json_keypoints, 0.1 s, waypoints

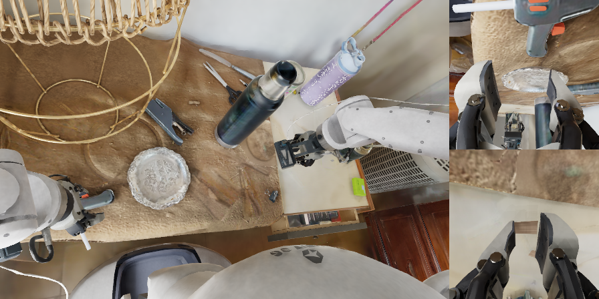R 376 -298 47, 1 10 -99, 99 14 3, 21. L 261 232 85, 11 -34 -93, 95 31 0, 49. Camera 148 195 705, 33 -38 -86, -13 -92 36
{"right": {"points": [374.0, -309.9, 166.0, 355.6, -300.8, 46.0, 395.8, -295.1, 47.2]}, "left": {"points": [248.5, 272.8, 196.9, 294.4, 242.6, 84.7, 228.4, 221.0, 85.0]}}

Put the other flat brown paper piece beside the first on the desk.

{"right": {"points": [397.8, -350.5, 162.9, 387.3, -335.3, 43.5, 415.2, -339.8, 43.9]}, "left": {"points": [248.6, 272.3, 196.9, 294.7, 241.8, 84.8, 227.6, 220.7, 85.0]}}
